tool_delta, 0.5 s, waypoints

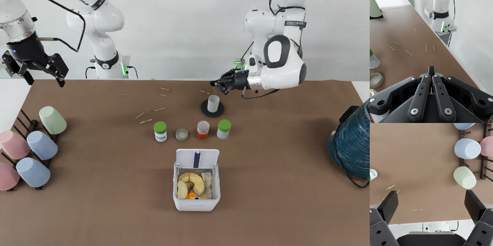R -383 518 512, 0 100 -1, -100 0 8, 88. L 137 729 742, -77 52 37, 40 -5 91, 1. Camera 889, 2 81 59, 100 -2 0

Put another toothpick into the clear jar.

L500499504500513506499
